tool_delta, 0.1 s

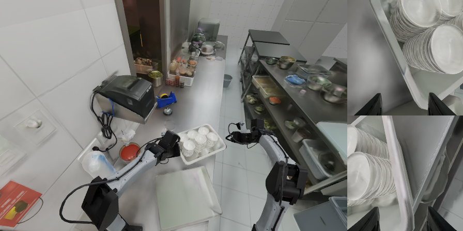R 381 743 524, -51 72 46, 85 51 15, 45. L 21 708 412, 34 80 50, 92 -38 -3, 44. Camera 892, 1 71 70, 100 -2 0

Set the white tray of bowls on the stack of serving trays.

R520496526514502500499 L505489515502492484501
